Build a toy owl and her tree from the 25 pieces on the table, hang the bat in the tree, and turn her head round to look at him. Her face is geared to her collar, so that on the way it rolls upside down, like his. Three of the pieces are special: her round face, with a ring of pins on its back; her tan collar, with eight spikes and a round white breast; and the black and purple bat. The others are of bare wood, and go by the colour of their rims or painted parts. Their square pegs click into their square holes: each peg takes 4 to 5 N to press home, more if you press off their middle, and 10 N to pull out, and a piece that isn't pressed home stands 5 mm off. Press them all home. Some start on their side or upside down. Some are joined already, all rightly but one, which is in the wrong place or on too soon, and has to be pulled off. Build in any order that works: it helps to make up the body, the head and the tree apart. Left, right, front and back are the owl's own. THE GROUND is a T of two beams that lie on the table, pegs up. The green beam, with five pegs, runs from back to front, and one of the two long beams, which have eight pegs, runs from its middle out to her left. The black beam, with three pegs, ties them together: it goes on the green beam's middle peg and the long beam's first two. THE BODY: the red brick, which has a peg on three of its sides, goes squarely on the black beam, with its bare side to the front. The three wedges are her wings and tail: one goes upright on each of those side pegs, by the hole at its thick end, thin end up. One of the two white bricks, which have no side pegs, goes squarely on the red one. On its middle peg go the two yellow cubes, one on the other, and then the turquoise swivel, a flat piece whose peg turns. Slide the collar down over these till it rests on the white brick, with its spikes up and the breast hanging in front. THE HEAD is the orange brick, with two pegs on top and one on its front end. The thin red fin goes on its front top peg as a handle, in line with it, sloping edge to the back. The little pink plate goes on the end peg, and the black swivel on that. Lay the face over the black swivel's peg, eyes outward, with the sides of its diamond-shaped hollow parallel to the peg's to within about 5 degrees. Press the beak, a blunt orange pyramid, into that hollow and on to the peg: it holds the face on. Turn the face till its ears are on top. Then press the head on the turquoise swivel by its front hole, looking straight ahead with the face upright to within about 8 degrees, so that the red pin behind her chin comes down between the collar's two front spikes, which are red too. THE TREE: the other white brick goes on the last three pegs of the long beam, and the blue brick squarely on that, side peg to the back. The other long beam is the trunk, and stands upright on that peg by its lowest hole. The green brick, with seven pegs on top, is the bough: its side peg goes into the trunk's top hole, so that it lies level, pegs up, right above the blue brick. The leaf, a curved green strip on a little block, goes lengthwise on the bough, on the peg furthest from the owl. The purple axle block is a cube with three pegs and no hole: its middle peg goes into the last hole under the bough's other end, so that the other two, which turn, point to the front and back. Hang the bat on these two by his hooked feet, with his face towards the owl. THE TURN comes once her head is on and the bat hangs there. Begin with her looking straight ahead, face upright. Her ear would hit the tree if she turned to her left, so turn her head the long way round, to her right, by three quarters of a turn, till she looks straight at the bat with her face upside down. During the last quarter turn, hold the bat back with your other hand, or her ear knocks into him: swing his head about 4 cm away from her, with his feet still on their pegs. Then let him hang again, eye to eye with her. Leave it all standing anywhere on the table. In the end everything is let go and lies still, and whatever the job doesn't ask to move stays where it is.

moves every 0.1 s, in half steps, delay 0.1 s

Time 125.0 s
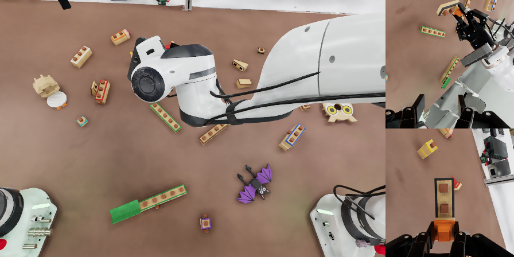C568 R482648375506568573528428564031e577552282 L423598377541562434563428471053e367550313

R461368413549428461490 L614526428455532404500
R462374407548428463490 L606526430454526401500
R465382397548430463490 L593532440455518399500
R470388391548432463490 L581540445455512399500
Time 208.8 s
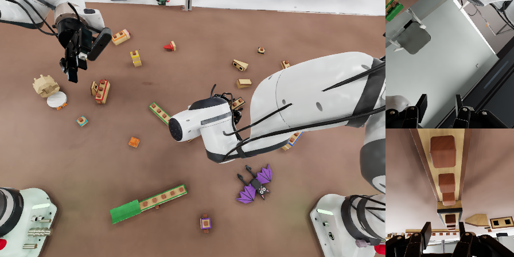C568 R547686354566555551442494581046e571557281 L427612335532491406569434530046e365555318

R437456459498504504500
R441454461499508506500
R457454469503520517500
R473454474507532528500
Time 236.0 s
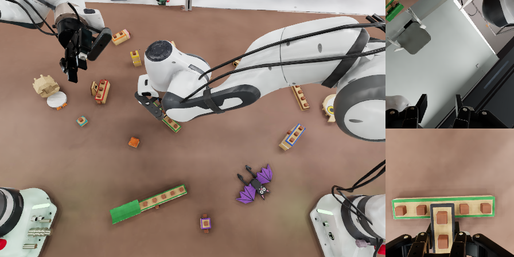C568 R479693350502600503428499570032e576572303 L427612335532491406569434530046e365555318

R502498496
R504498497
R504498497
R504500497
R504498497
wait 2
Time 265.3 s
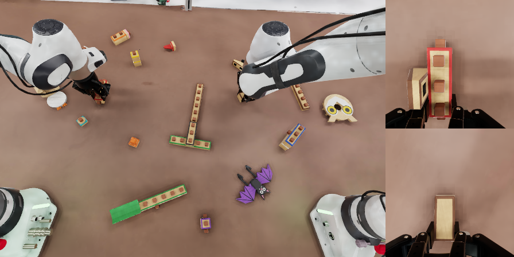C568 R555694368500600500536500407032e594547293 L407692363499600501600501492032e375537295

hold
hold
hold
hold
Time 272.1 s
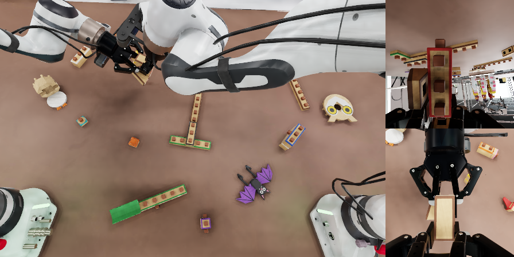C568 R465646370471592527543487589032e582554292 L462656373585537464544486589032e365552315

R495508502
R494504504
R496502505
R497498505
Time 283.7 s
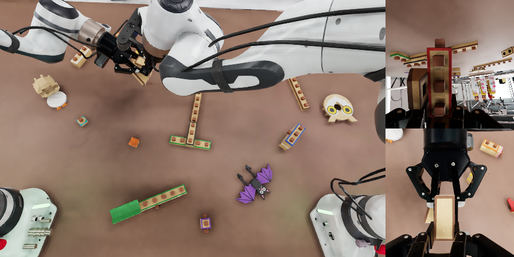C568 R464651371471592525542488590032e580558294 L462657373585538464544486589032e365552316

R501488498 L489518504
R500486500 L489518506
R500486500 L489516506
R500490500 L492512503
R500494500 L496506503500500500490
R500498500 L497504501
R500500500 L500500500
R500500500500500500515
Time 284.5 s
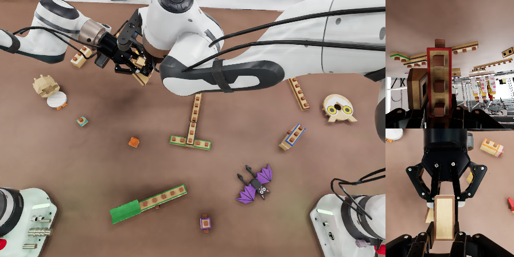C568 R464651371471592525542488590032e580558294 L462657373585538464544486589032e366552316

R500500500500500500515
R500500500500500500515
R502500501500500500510
R505506504 L503496495
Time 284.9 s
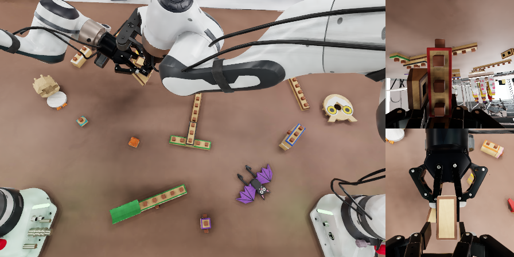C568 R463650371471592525542488590047e580557294 L462657374585539465543486589032e366552316

R506512505 L504496495
R505514503 L503496495
R504514502 L502496496
R502512501 L501496498
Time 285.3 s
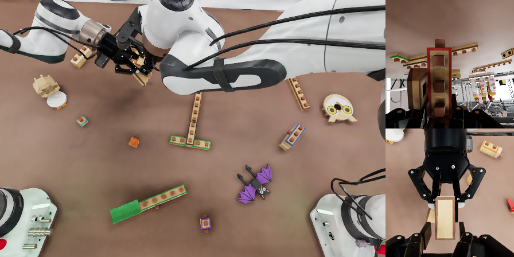C568 R464650371471592525542488590046e581557294 L462657373585539464544486589032e366552316

R499508502 L501496498
R498504504 L501496498
R499498502 L501496498
R500492500 L501496498
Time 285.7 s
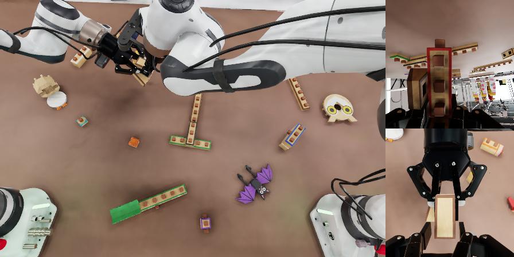C568 R464651371471593525542489590046e581557294 L462657373585539464544486589032e366552316

R502478496 L500496500
R506466492
R514450489
R524440487501498498500
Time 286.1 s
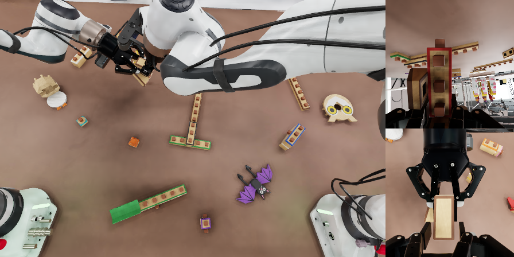C568 R464650371471592525542488590046e581557294 L462657373585538464544487589032e366552316

R550450493501490494500
R572466498501480489500
R603494515500468482500 L489494499
R627518531499458478500 L480490500
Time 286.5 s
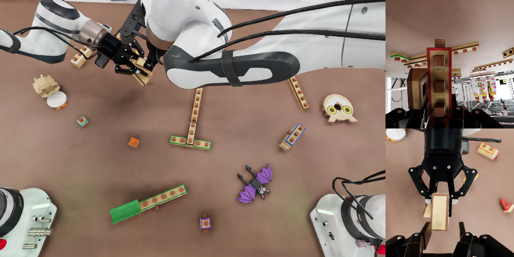C568 R469644372472593525537486592046e584553293 L462657373585538464544487589032e366552315

R641536542500450476539 L460480496
R648546548500446476539 L440472492
R649548546499444475538 L425468487
R646546542499442475524 L415466482
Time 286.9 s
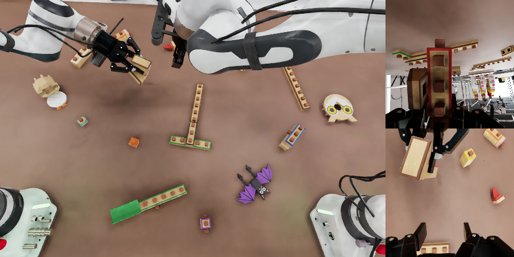C568 R489651381478595520512482598068e592551297 L458654374586537464543487589032e364551314

R641544542498442477510 L428474479
R639542543497442479500 L441482479502502505490
R636544544494440480500 L464496478502504505490
R634548548494440480500 L480504482502506505490
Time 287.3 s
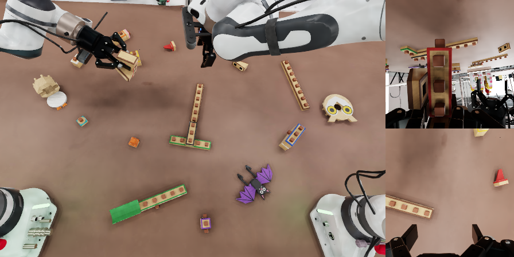C568 R512659391485598514480483597085e600551302 L448649373587536466541486590032e361547310

R631552551493440481500 L488510483502506505490
R629554554492440483500 L491510487502506505490
R627556558492440483500 L491510487502506505490
R627556564492440483500 L490510489502506505490
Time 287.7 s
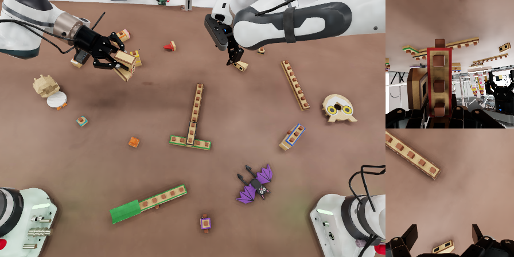C568 R534667398492599507451490587085e607553307 L447648372587536465542486590032e361546309

R612554564492444485500 L492508489502504505490
R595554560493450488500 L494506493
R564552548495462491500 L497502496
R540548537496472494500
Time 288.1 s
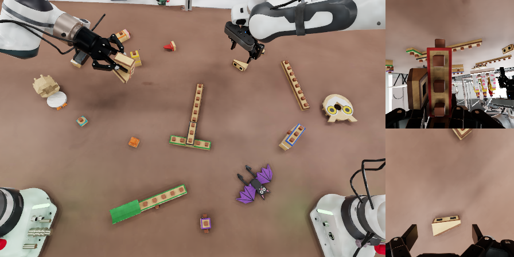C568 R553676406498600501430497571085e613557313 L446649371585537464544486589032e361546309

R516536523498484495500
R501524516500490496500
R497512512502494496500
R495504511502496496500
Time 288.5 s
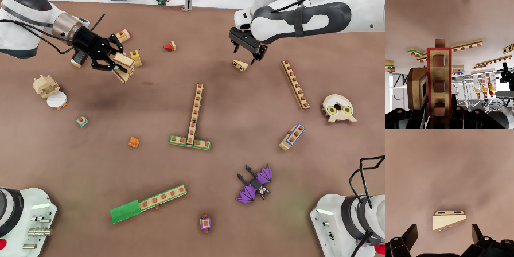C568 R557682409499600499424499565085e614562316 L446649371585538464544486589032e361546308

R495500511
R495498511
R497498512
R497498512
R496500509
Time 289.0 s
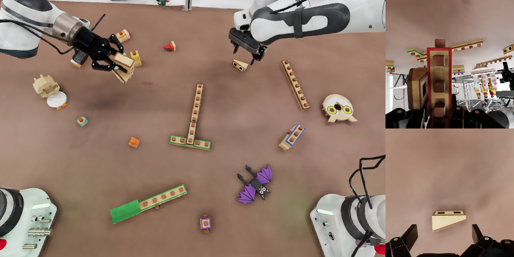C568 R557682409499600500424499565085e614562317 L446649371585538464544486589032e361546308

R497500505
hold
hold
hold
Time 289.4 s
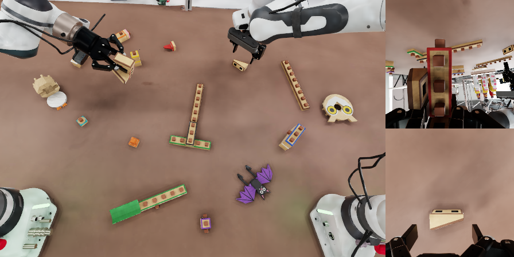C568 R556683410500600500423500564085e614563317 L446650371585538464544486589032e361546308

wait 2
R500514500
R500528500
R500542500
R499552502
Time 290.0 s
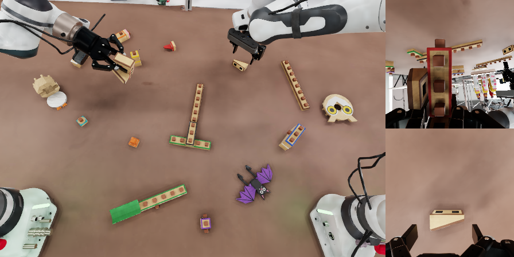C568 R557684410500600499423501564085e614564318 L446650371585538464544486589032e361546308

R497552507
R498548510
R499540513
R499532513
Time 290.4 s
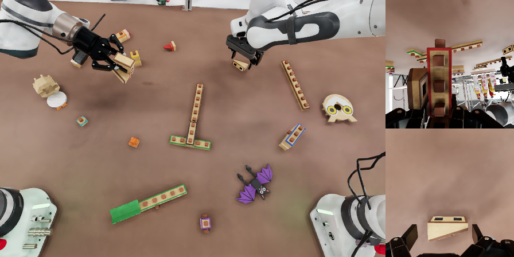C568 R557691409500600498423502564085e613568320 L446650371585538464544486589032e361546308

R499522511
R499514511
R499508511
R499504511
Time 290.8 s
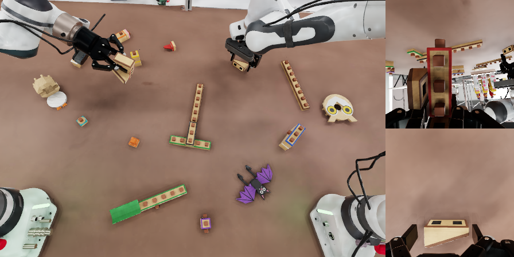C568 R556695409500600498423501564085e613570321 L446650371585538464544486589032e361546308

R500502509
R500502509
R502504510
R501504507
R501502503
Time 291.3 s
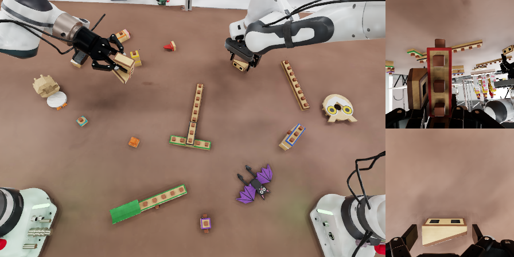C568 R556695410500600499423501564085e613570321 L446650371585538464544486589032e361546308

hold
hold
hold
R502500496500500500460
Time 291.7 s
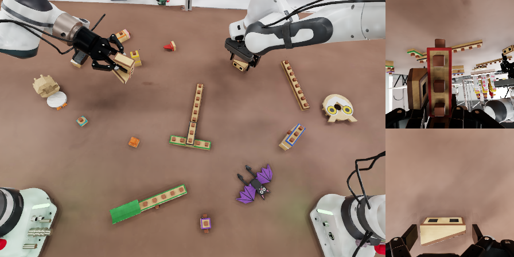C568 R556695410500600500423500564085e612570321 L446650371585538464544487589032e361546308

R502500496500500500460
R502500496500500500460
R502500496500500500460
R502500496500500500460
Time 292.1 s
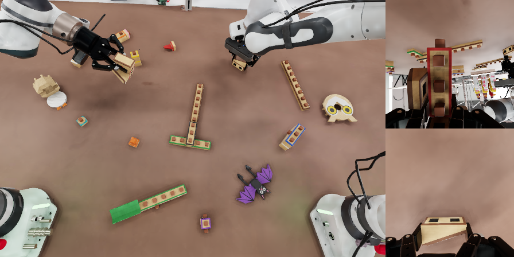C568 R556695411500600500423500564064e612570321 L446650371585538464544487589032e361546308

R502500496500500500460
R502500496500500500460
R502500496
R502500496
R502500496
R502500496
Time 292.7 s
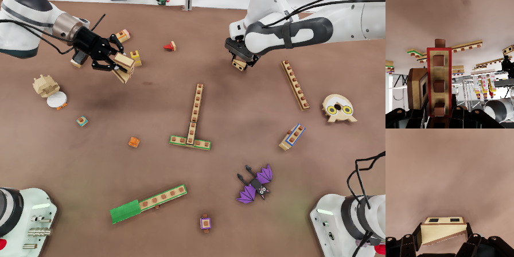C568 R556695411500600501423500564064e612570321 L446650371585538464544487589032e361546308

R502500496
R502500496
R502500496
R502500496
R502500496
R502500496
R502500496
hold
R504496497 L507500503506504496490
R503492499 L515502505511508494490
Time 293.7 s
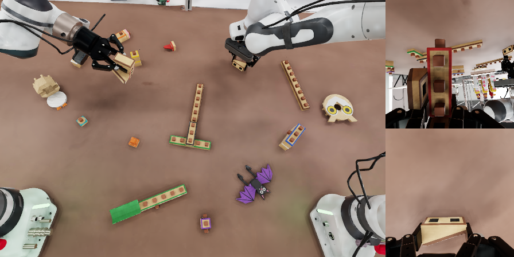C568 R556695410500600501423499564064e612569321 L446650371585538464544487589032e361546308

R503480499 L532504511528516487490
R502470501 L550506515542526478490
R496452503 L569510522558536470490
R491436505 L580514527568542464490
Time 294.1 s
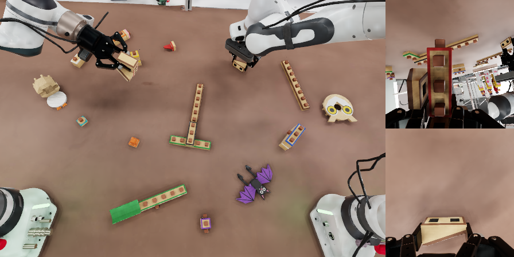C568 R557694410500600501423500564064e612569320 L451649372585538463549473583032e362547310

R469420510502498505490 L587518530574548460490
R448410511505498509490 L587522532576550456490
R416404518507496512490 L586524534577550454490
R393400520510496516490 L584524537577550454490
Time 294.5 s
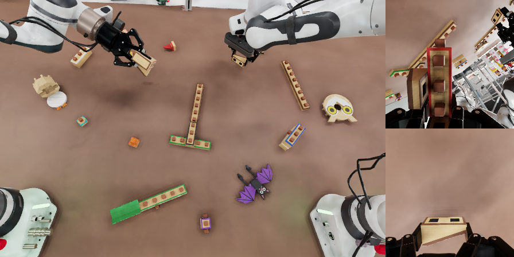C568 R553686411499600504422497563064e612565318 L464649375584536459554438556032e365554316

R373398526513494519490 L584522537578548453490
R360396534515494520490 L584520537578548451490
R351396540516494523490 L581520538576544452490
R349396544516496523490 L580520538571542452490
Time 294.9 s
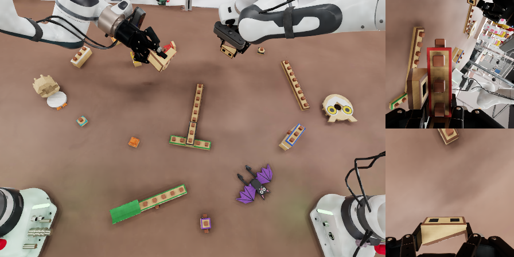C568 R537673412493599511420488559064e609563316 L478650379582533453545412516032e369564324

R352402541516496523490 L567518536559536459490
R356408538516496523490 L554516535549530466490
R370426527513498519490 L535514530533522476490
R385442519509498518490 L518510524521516483490
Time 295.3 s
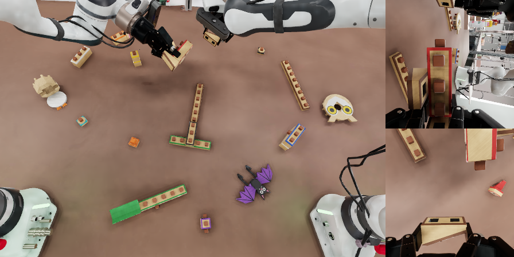C568 R518659415485597519420477555064e604562314 L489652383580532450528405485032e374574329

R411464507507500514490 L503508517513512491490
R428480502503500512490 L495506511510510494490
R450490503502500510490 L492506503507510494490
R463492504501500507490 L490506498506508496490
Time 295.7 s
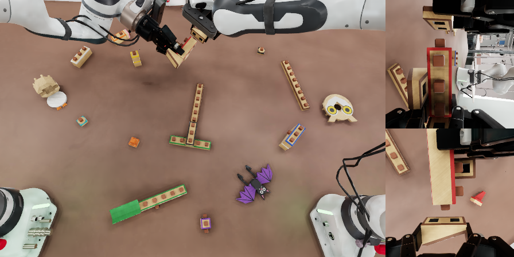C568 R507654413481596522420472553064e600563313 L491652387581531450524405480032e376579331

R472492509501502507490 L491508496506508496490
R475492510501502507490 L492508494505508498490
R479492512501502507490 L494506495504508497490
R481492513 L495502497
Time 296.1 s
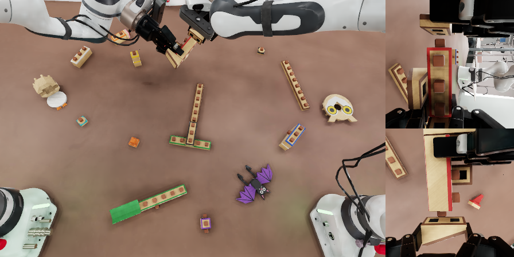C568 R505654411480595522420471553064e599563312 L491653386580532449523405477032e376580331

R482492514 L496500500
R482490514
R482490514
R485492513
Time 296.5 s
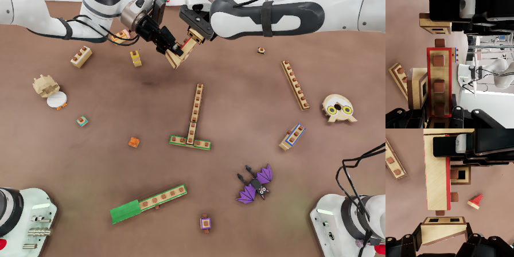C568 R504654412479595522420470553064e599563312 L491653386579531447522405476032e376581332

R486494511
R489496510
R492498507
R496500503
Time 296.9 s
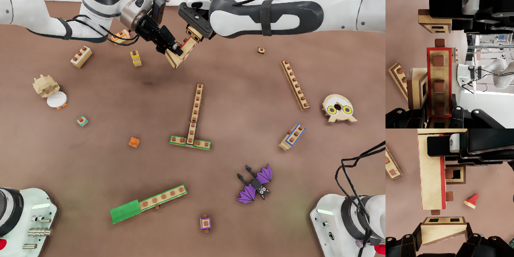C568 R503653413478595523421469553064e599564313 L490653386579531447521405476032e376581332

hold
R500500496
R501498494
R503498495
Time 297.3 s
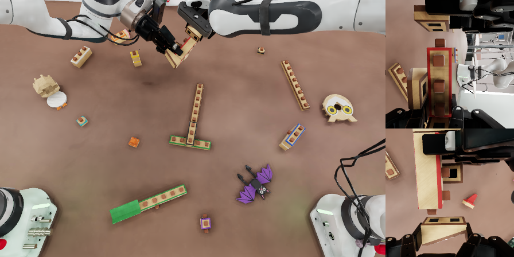C568 R502653414477595523422468553064e599565313 L490653386579531447521405476032e376581332

R503498495
R504498497
R504498497
R504498497
hold
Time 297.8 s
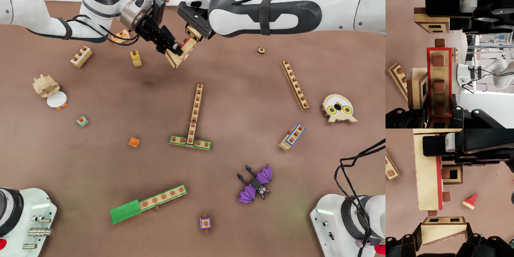C568 R502654413477595523422468554064e599565313 L490653386579531447521405476032e376581332

hold
hold
hold
hold
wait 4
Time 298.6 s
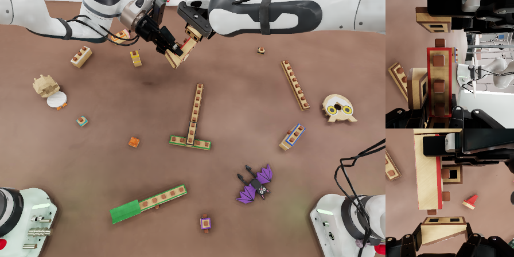C568 R502653413477595522421468553064e599564313 L490653386579531447521405477032e376581332

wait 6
R500502496
R497502492
R494502489
R493500488
R494498490
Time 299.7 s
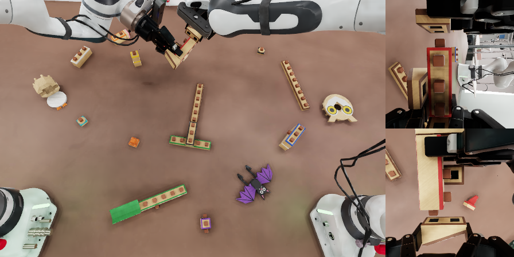C568 R502654412477595522421469553064e598564313 L490653386579531447522405476032e376581332

R495498491
R498498495
hold
hold
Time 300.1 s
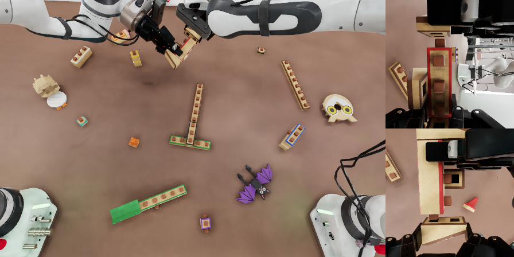C568 R501653411478595522421469552064e598564313 L490653386579531447522405476032e376581332

hold
hold
hold
hold
hold
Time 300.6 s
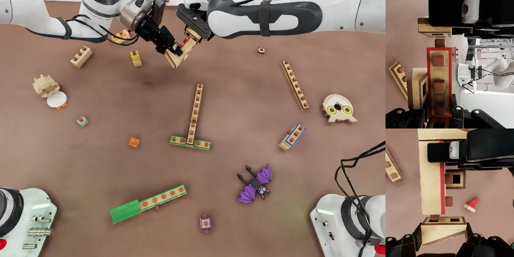C568 R502653411478595522421469552064e598564312 L490653386579531447522405476032e376581332

hold
hold
hold
hold
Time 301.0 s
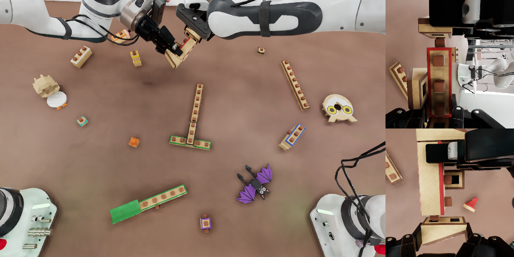C568 R501653411477595522421469553064e598563312 L490653386579531447522405476032e376581332

R498500499
R496500498
R495500496
R494500495
R494500493
R494500493
R494502493
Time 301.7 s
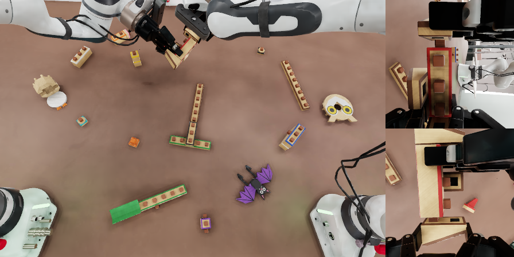C568 R501653410477595522422469553064e598563312 L490653386579531447522405476032e376581332

R494502493
R498502495
R499500497
hold
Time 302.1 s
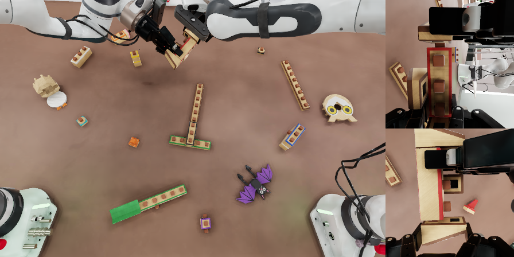C568 R500653410477595522422469553064e598563312 L490653386579531447522405476032e376581332

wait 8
R493502492 L504498506501498498490
R487502485497500501490 L506498511503496499490
R482504478 L509496518503494499490
R476504471495498502490 L511496523503492499490
R473506468495498502490 L513494528504492497490
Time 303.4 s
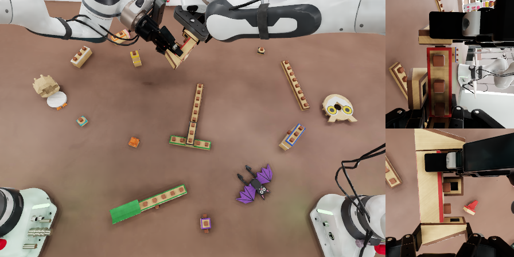C568 R500653409477595522422469553064e598563312 L490653386579532447522405476032e376581332

R471506464494498504490 L517492534504490497490
R464508459494498504490 L520492538504488497490
R460508454491498505490 L522490543504488497490
R460508454491498505490 L522490543504488497490
R455508450491498505490 L523490546506486496490
R453510445491498505490 L524488551506486496490
R451510444490498506490 L524488551506484496490
R449510440490496506490 L527488555506484496490
R446510437489496506490 L528488557506484496490
R444510436489496506490 L529486560506482496490
R441510432489496506490 L529486560506482496490
R441510432489496506490 L529486560506482496490
R441510432489496506490 L529486560506482496490
R441510432489496506490 L529486560506482496490
R441510432489496506490 L529486560506482496490
R441510432489496506490 L529486560506482496490
R441510432489496506490 L529486560506482496490
R441510432489496506490 L529486560506482496490
R441510432489496506490 L529486560506482496490
R457508451491496505490 L522490543505486498490
R470506466494498504490 L516492532504490497490
R477504474495498502490 L513494524503492499490
R486502482497498501490 L508496515503496499490
R492502489 L505498509501498498490
R497500496500500500490 L501500503
R500500500 L500500500500500500490
R505500504 L498502495
R509498509 L497502492500502500490
R511498514503500499490 L494504489
R516498518 L492504485497504501490
R518496522 L491506481
R518496522 L491504481
R518496522 L491504481
R518496522 L491504481
R518496522 L491504481
R518496522 L491506481
R518496522 L491506481
R518496522 L491506481
R518496522 L491506481
R513498515 L493504486
R507498508 L497502492500502500490
R505500504 L497502496
R500500500500500500490 L500500500500500500490
R500500500500500500515
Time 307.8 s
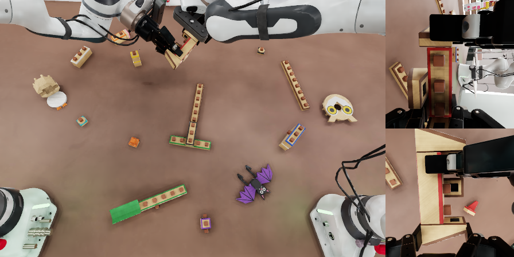C568 R499653408477595522422469554064e598562311 L490653386579532447522405476032e376581332

R500500500500500500515
R500500500500500500515
R500500500500500500511
hold
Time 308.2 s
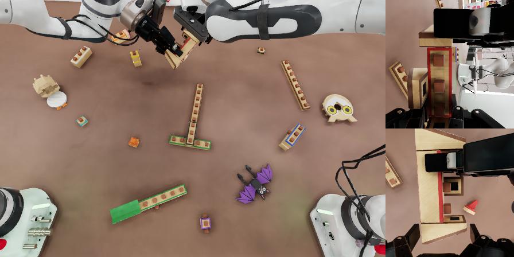C568 R500653409478595523422469554079e598562311 L490653386579532447522405476032e376580332

R497502496
R497502496
R497502496
R497502496
R497502496
R496500498
R497496496
R499492497
R504480495
R507470494
